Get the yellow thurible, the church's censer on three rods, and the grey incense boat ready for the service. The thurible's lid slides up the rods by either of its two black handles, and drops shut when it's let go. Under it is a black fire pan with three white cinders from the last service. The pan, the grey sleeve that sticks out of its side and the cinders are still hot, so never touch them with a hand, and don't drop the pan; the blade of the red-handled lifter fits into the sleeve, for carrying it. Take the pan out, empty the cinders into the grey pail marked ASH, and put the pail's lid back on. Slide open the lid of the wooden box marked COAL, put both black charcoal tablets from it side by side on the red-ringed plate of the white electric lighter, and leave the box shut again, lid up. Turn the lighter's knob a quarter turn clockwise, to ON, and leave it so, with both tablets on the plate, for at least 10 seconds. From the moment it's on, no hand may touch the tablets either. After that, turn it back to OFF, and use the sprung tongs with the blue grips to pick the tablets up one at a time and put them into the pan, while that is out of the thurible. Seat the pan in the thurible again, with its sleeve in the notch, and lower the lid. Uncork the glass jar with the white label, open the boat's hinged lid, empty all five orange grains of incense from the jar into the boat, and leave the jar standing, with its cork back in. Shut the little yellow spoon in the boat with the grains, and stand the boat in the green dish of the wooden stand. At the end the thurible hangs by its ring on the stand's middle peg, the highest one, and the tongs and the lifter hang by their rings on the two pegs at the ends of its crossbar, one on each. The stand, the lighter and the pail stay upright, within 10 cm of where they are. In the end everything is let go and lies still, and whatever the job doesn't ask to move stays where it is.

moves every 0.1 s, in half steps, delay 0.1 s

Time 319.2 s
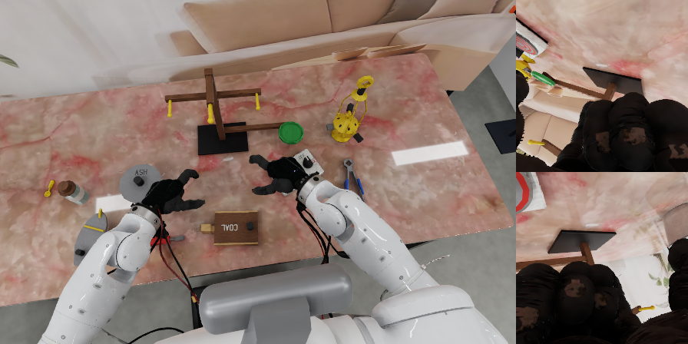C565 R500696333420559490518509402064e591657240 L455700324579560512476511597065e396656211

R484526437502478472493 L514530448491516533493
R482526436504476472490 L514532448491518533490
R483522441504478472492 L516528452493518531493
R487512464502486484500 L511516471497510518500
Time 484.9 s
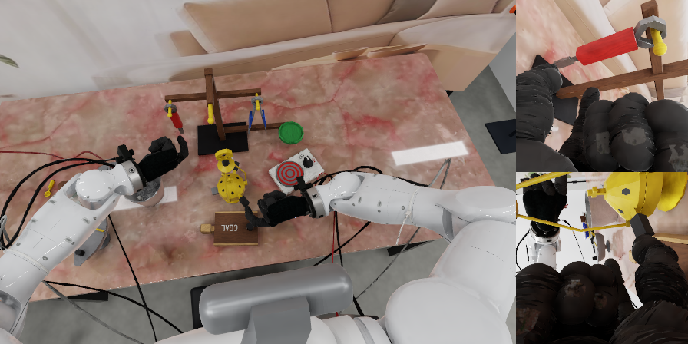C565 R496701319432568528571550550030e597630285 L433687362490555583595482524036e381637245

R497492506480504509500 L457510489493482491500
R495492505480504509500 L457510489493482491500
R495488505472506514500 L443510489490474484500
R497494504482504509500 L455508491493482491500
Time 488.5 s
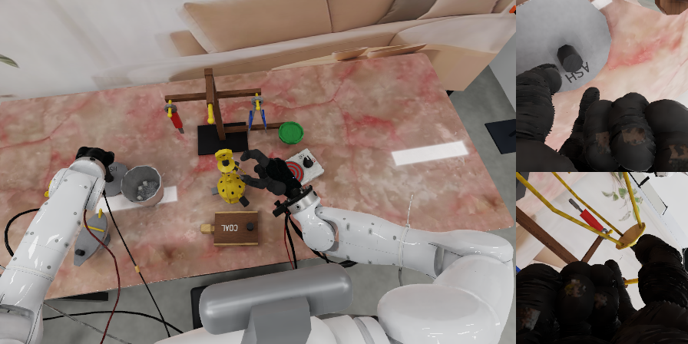C565 R490674335402483503495513401033e598644269 L382711350499600498459501591036e386646241

R495486503480504509500 L499496504
R497486506476506512500e506502485 L499494504
R497486504480504509500e504504486 L499496504
R500492500491502505500 L500496502
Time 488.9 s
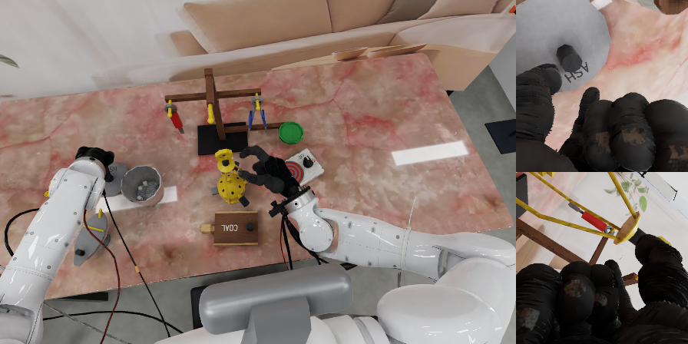C565 R490672336403477509492497400033e598644268 L382710350499600498459501591036e386646241

R500496500
hold
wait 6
R484494501
R467488505
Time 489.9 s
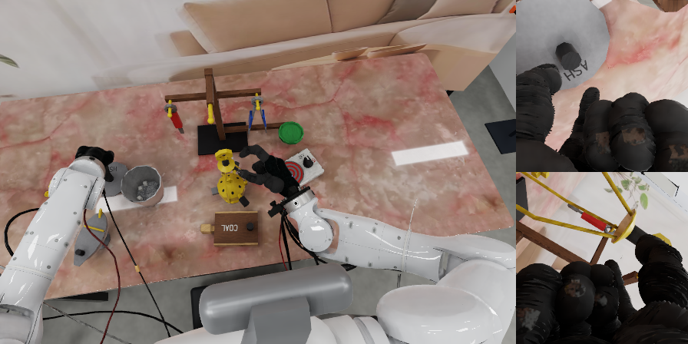C565 R489672336403477510491496400034e598645268 L382710351499600499459501591036e386646241

R459484504502498502500
R461484504
R467490505
R469490503
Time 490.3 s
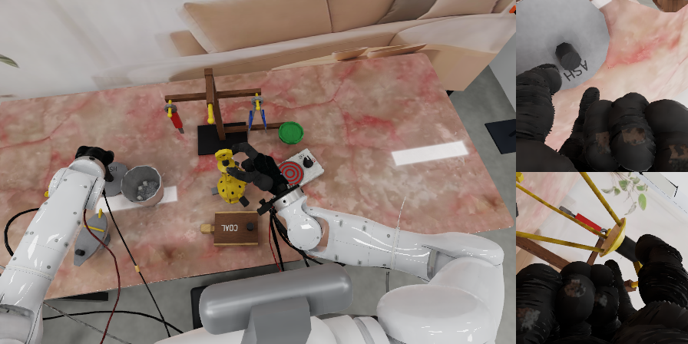C565 R481669337403476509492496400034e594647269 L382710351499600499459501591036e386646241

R481494503502500500465
R494496501502498500465
R500502500500500498487
R500502500500500498487
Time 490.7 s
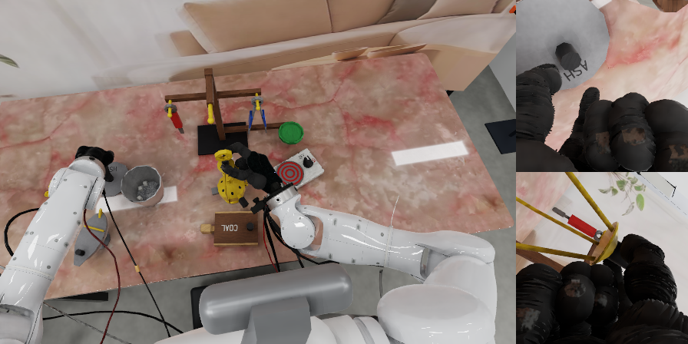C565 R479668337403475508492497400015e592648270 L382710351499600499459501591036e386646241

R500502500500500500487
R497482506500502500490
R492464511500506500490
R482448524502512500490
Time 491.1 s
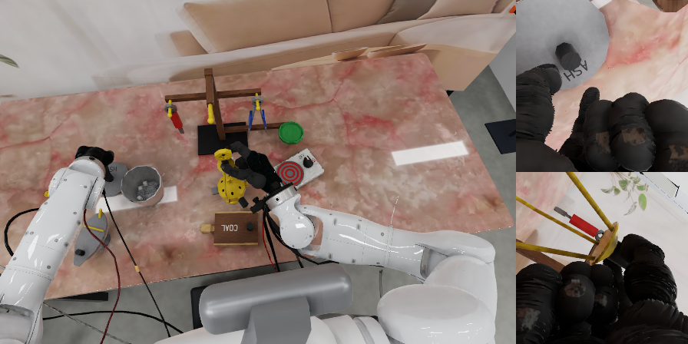C565 R479667338403477511490496401015e591649271 L382710351499600499459501591036e386646241

R472440534502516502490
R471442532501514504490
R473446528503514505490
R485466516504508503490e478516501
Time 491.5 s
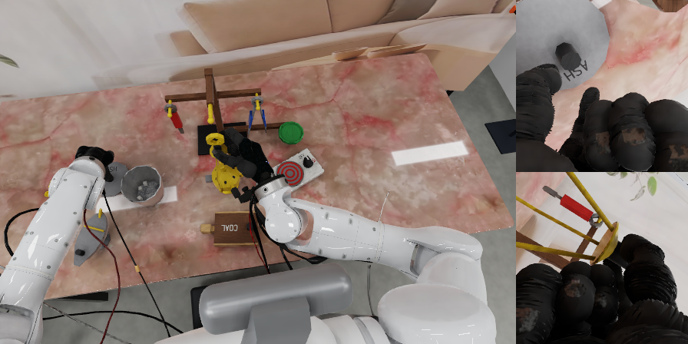C565 R474658345405477522478496403015e587651273 L382710351499600499459501591036e386646241

R491480503
R500494500
R498496500
R500494500
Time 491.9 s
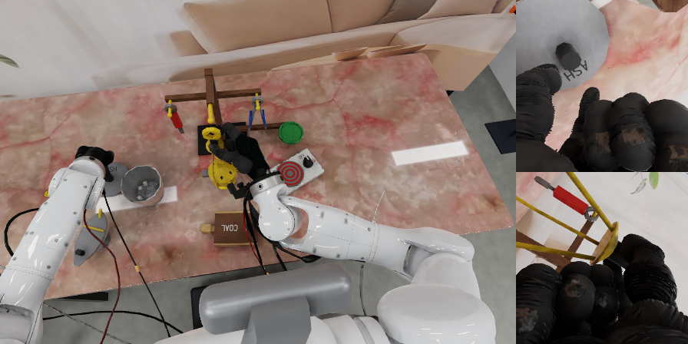C565 R473656345406476523478497403015e585652273 L382710351499600499459501591036e386646241

R500494500
R500492500
R500492500
R500492500
R500494500
R500494500
R500494502
R500494502
R500494500
R500496500
R500496500
R500496502
R500496502
R500496500
R500496500
R500496500
R500496500
R500496500
R500496500
hold
R498494514500496502490
R496494526500490502490
R501494535502494500490
R502494539502498500490
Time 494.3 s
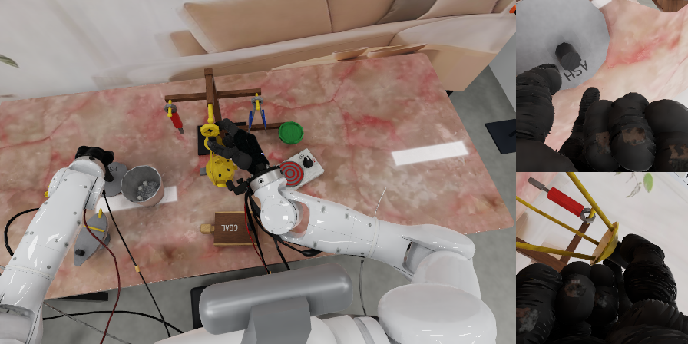C565 R473656349405475518482497402015e585651274 L382710351499600499459501591036e386646241

R498496536
R497496534
R497498522
R497498518
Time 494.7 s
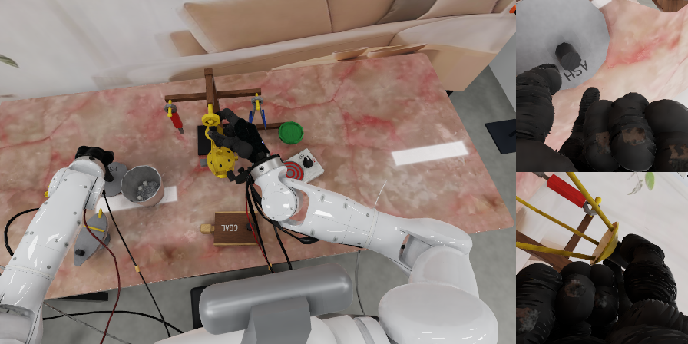C565 R472655354405475518482497402015e584651277 L382710351499600499459501591036e386646241

R497498518
R499498518
R500498516
R498504512
